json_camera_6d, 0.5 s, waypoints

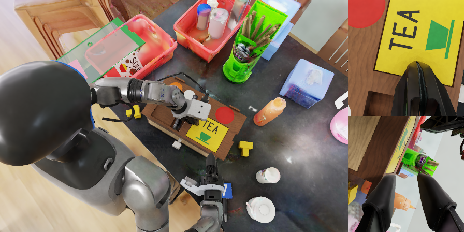R 117 129 690, 7 -83 55, -33 -54 -78, 24. L 73 24 731, 53 49 69, -37 87 -33, 0. Camera 809, -1 -35 -94
{"right": {"position": [0.117, 0.129, 0.690], "rotation": [-0.942, 0.125, 0.312, -0.329, -0.536, -0.778], "gripper": 0.024}, "left": {"position": [0.073, 0.024, 0.731], "rotation": [0.763, 0.077, -0.641, -0.366, 0.870, -0.331], "gripper": 0.000}}

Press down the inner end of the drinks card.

{"right": {"position": [0.115, 0.130, 0.690], "rotation": [-0.945, 0.124, 0.302, -0.320, -0.541, -0.778], "gripper": 0.024}, "left": {"position": [0.076, 0.030, 0.746], "rotation": [0.764, 0.084, -0.640, -0.370, 0.869, -0.328], "gripper": 0.000}}
